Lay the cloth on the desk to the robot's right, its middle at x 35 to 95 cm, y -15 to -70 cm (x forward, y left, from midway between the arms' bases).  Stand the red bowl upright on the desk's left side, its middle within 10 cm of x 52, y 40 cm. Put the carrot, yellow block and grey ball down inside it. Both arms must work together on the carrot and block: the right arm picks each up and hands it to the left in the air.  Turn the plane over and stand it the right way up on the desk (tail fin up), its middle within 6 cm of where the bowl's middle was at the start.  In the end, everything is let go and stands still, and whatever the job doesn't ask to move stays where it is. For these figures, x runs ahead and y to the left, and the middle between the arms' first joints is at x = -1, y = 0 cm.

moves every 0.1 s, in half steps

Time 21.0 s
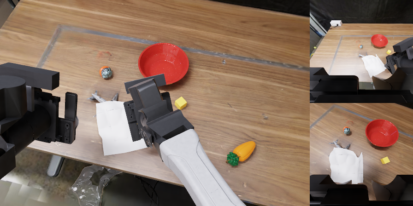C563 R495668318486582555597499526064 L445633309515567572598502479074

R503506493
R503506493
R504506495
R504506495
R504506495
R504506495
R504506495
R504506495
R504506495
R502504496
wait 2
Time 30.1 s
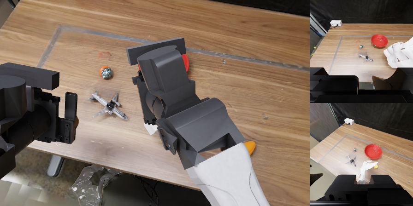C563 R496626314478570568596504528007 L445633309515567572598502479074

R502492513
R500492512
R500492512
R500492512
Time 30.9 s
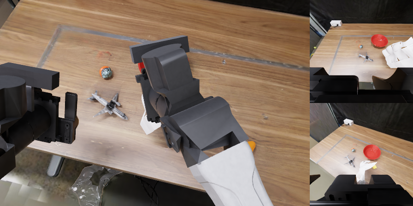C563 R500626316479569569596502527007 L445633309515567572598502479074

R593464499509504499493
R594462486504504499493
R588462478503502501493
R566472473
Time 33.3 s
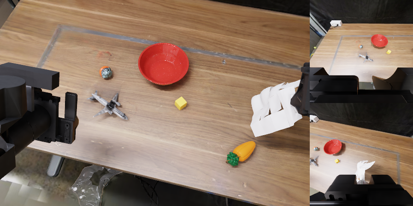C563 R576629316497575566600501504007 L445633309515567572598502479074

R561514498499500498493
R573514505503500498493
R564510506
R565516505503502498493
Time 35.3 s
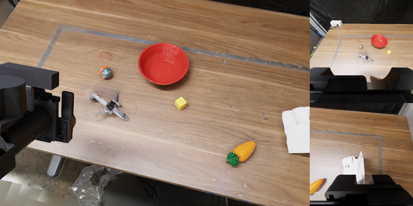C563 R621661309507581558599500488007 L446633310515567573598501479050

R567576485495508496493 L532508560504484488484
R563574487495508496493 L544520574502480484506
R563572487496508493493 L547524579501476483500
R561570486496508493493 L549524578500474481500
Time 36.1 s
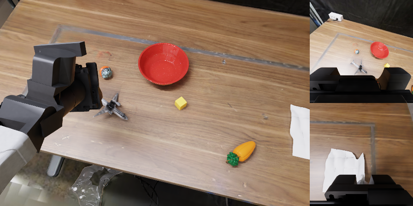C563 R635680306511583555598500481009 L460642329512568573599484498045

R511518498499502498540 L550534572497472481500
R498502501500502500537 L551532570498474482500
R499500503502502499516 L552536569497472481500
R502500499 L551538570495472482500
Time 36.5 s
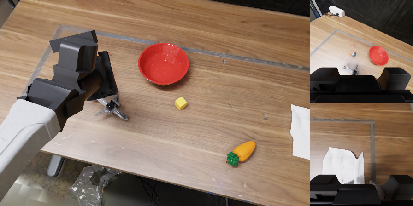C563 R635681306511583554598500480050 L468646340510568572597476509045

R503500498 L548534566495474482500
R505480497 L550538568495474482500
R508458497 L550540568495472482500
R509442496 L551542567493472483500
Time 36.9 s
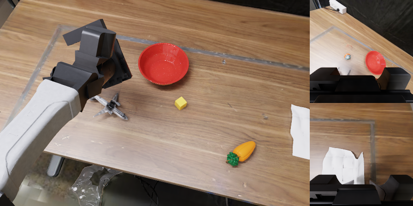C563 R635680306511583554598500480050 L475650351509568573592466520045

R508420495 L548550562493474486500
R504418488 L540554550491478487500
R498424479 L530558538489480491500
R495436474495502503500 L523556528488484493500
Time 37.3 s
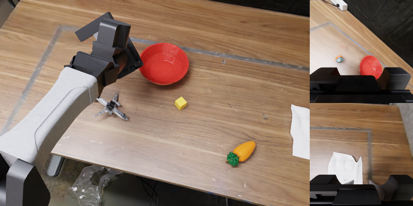C563 R637671307512582556598499480050 L482653361508567574587458528045

R495450474495502503500 L514548515489488498500
R496454476 L512550507489490502500
R496458476 L509552503488494503500
R497458478 L509554503489494505500
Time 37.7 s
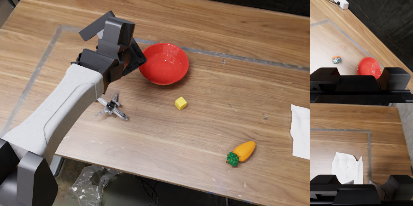C563 R636666306512583555598499480050 L484655364508567574584456531045

R501460480 L507558503489496505500
R501462480 L504558499489496505500
R502460482 L506554501491496504500
R502460482 L508552504492496505500
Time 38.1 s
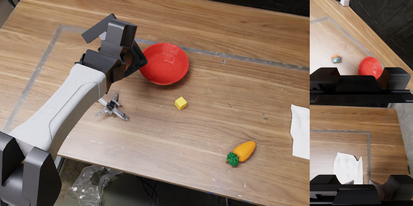C563 R636662306512583555598499480050 L484658364507568573584457532045

R501468483 L508546504493496504500
R501478483 L507540503493496504500
R501484483 L506536501493498504500
R502486484 L504532499495498503500
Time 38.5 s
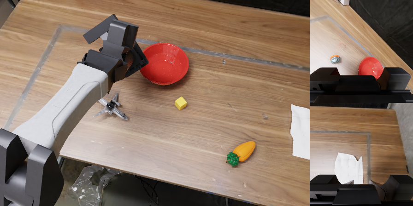C563 R636661305512583554598500480050 L485660365507568573584457533045

R503484486 L504534499493498504500
R503484486 L503536498493498504500
R504484488 L503536498493498504500
R504484488 L503536498493498504500
R504484488 L503536498493498504500
R504484488 L503536498493498504500
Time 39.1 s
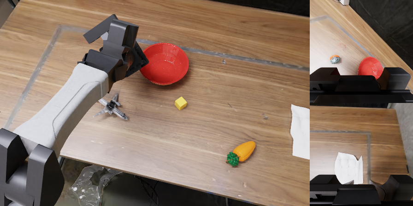C563 R635661305511583554598500480050 L485660365507569572584457533045

R504484488 L502532496493498504500
R504484488 L502522496
R504484488 L501506497
R503484491
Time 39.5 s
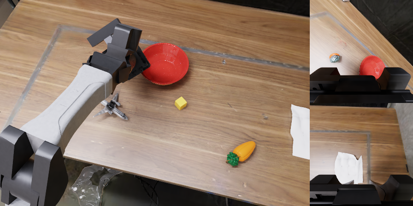C563 R636660304511584554598500479050 L486664365506570571585459534045

R503486493 L498498497
R501490497 L497502495
R499492498 L497502495
R499492498 L497502495
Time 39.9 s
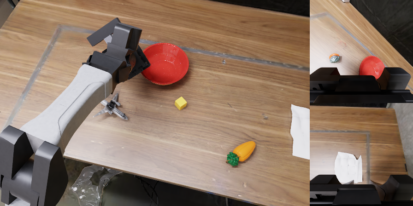C563 R636660304511584554598500479050 L486664365506570571585459534045

R499494498 L497502495
R499494498 L497502495
R500494500 L497502495
R499494498 L497502495
R499494498 L497502495
R499494498 L497502495
R500494500 L498502497
R499494498
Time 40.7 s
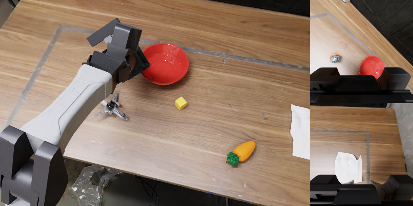C563 R636660304511584554598500479050 L485664365505570571585459534045

R499494498
R500494500
R500494500
R500494500 L508518512
R499494498 L513534520
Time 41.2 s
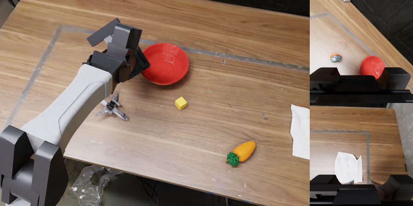C563 R636660304511584554598500479050 L485664365505571571585460535045

R499494498 L518546527
R500494500 L513540520
R499494498 L513530520
R499494498 L513514523507500496500
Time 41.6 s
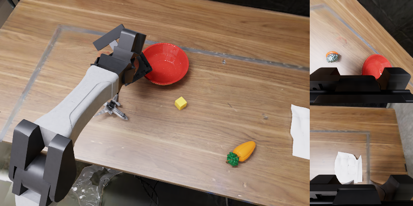C563 R636660304511584554598500479050 L487673367504573568585462536045

R500494500 L513506527509500496500
R500494500 L513508527509500496500
R500494500 L513510527509500496500
R500494500 L514510524508500495500
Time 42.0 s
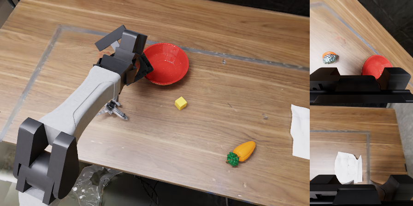C563 R636660303511584554598500479050 L487675369504573568585462536045

R500494500 L514508524508502495500
R500494500 L515506526509502496500
R500494500 L514502524509502496500
R500494500 L512498521509502496500
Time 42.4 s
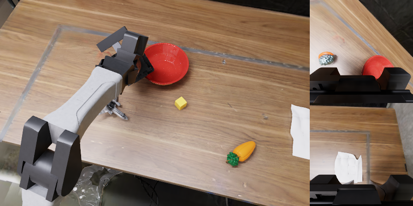C563 R636660303511584554598500479050 L488677370504572569585461536045

R500494500 L510494515507502496500
R500494500 L510492515507502496500
R500494500 L509494513507502496500
R500494500 L509496513505502497500
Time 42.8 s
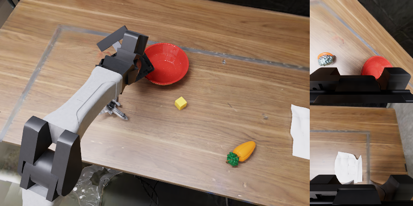C563 R636660303511584554598500479050 L488677371504572569585461536045

R500494500 L508498512505502497500
R500494500 L508498512505502497500
R500494500 L507500510
R500494500 L507500510
R500494500 L507500510
R500494500 L507500510
R500494500 L507500510
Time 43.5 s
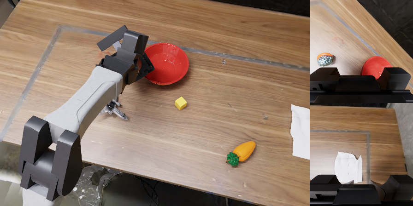C563 R636660303511584554598500479050 L488677371504572570585460535045

R500494500 L505500508
R500494500 L506498506
R500494500 L505498504
R500494500
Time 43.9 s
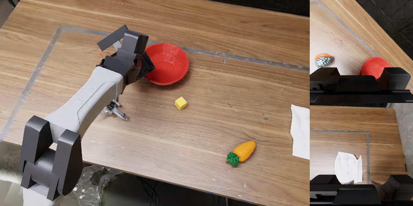C563 R636660303511584554598500479050 L489677372505570571584459535045

R500496500
R500494500
R500494500 L503500501500502500461
R500494500 L502502499500502500461
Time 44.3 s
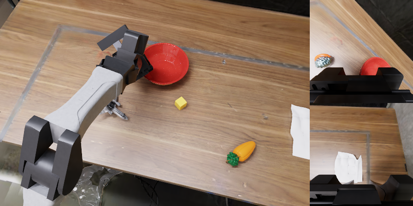C563 R636660303511584554598500479050 L489676372505570571584459535020

R500494500 L502502499500502500475
R500496500
R500496500
R500496500
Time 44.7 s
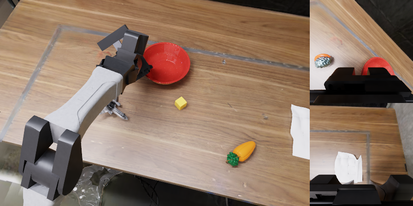C563 R636660303511584554598500479050 L489676372505570571584459534006

R500496500
R500496500 L502502499500500500490
R500496500
R500496500
hold
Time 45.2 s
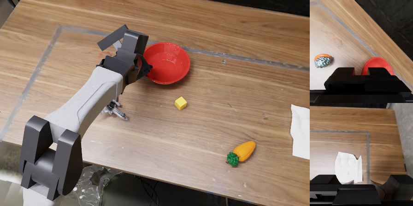C563 R636659303512583554598500479050 L489676372505570571584459534006

hold
L500472493
L498444487501502497495
L497416481
L497412478
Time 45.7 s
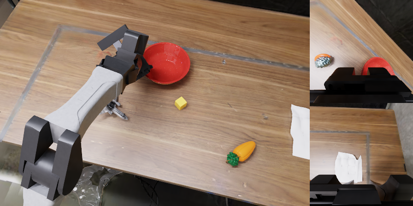C563 R636659303512583554598499479050 L489676372505571571585460535006

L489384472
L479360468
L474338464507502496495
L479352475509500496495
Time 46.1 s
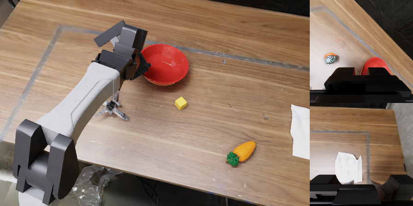C563 R636659303512583554598499479050 L487671369504573568585462536005

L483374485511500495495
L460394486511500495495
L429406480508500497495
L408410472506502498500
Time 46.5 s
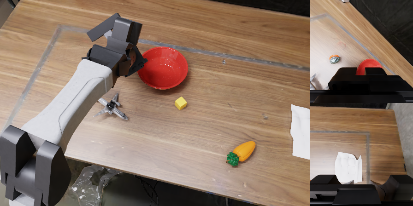C563 R636659303512583554598499479050 L484661366505572570585460534000

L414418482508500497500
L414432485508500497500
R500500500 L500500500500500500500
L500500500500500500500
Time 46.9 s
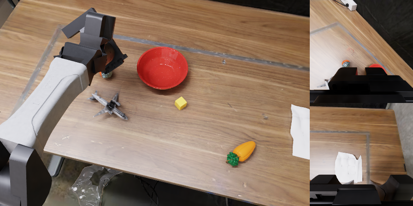C563 R636659303512583554598499479050 L473657366503571571584460536000

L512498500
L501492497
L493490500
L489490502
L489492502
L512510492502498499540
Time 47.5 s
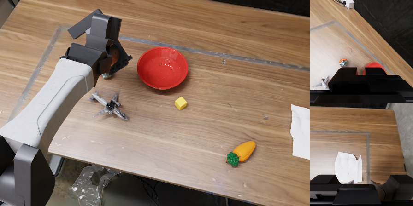C563 R636659303512583554598499479050 L476657366505571571584459535004

L535528484502500499540
L539536479500498500537
L544546483500498500515
L536544500
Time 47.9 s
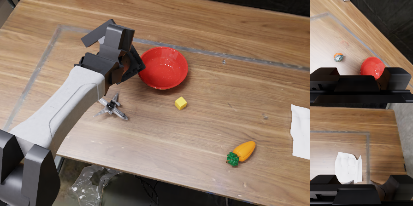C563 R636659303512583554598499479050 L484663363508571570585459532045

L524550511504492499500
L505544511501492502500
L496544512499492503500
L493536514499492503500
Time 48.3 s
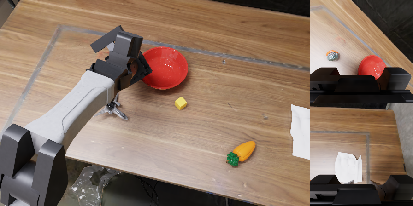C563 R636658303512583554598499479050 L487669364508570571585458532045

L495530518501492502500
L495528515499492503500
L495520515501492502500
L497508517503494501500
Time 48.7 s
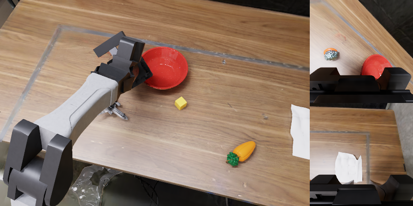C563 R636658303512583554598499479050 L487676365507572569585459533045

L499498520504494499500
L500494522504494499500
L500496522506494501500
L497494517504494499500
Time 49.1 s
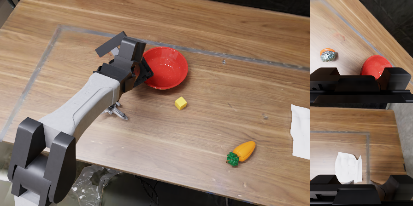C563 R636658303512583554598499479050 L488678367507571570585459533045

L496494512503494501500
L495490511503494501500
L495488511503494501500
L494488509503494501500
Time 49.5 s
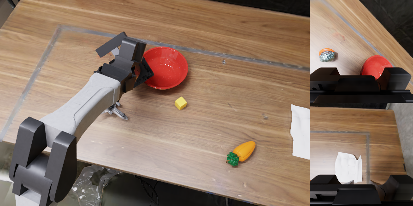C563 R636658303512583554598499479050 L488678367507571570585459533045

L494488509503494501500
L494490509503494501500
L494488509503494501500
L494488509503494501500
L494490509503494501500
L494490509504494502500
L494490509504496502500
L493490507
L494490506
L492492505
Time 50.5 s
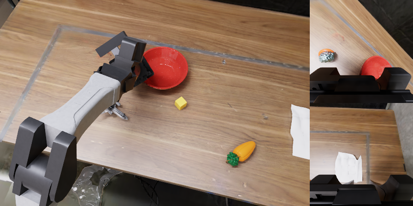C563 R636658303512583554598499479050 L488678368507570571584458533045

L493492504
L493492504
L493492504
L493492504
L493492504
L493492504
L493492504
L493492504
L493492504
L495492503
L497494502
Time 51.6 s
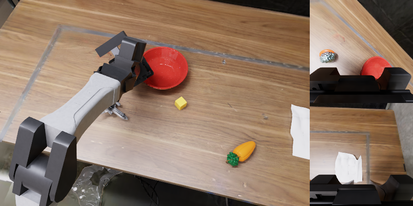C563 R636658303512583554598499479050 L488678368506570571584459534045

L497492502
L497492502
L497492502
L497494502
L497494502
L497492502
L498494501
L498494501
L498494501
L498494501500498500461
L498494501500498500461
L498494501500498500475
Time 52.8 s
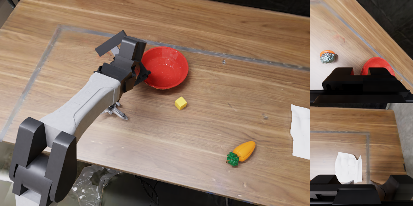C563 R636658303512583554598499479050 L488677368505570572584458534007

L497496499
hold
hold
hold
L497498499498498501490
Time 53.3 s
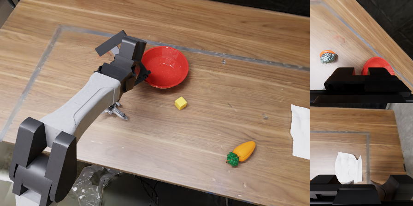C563 R636658303512583554598499479050 L488677368505570572584458534006

hold
hold
L498502497
L498504497
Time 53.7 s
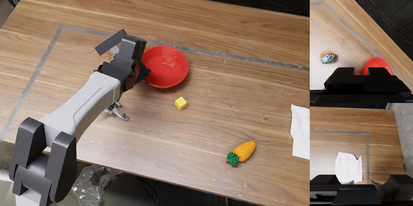C563 R636658303512583554598499479050 L488676369505569572584458534006

L498474497499500498495
L498444497
L498418497502500499495
L499422498
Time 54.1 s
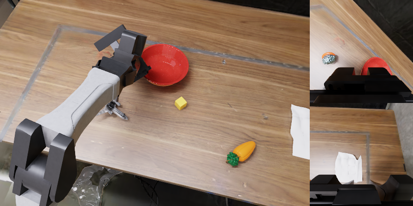C563 R636658303512583554598499479050 L488672369505570571584459535006

L491412494
L483400489505500497495
L478382485505502497495
L479382490507502496495
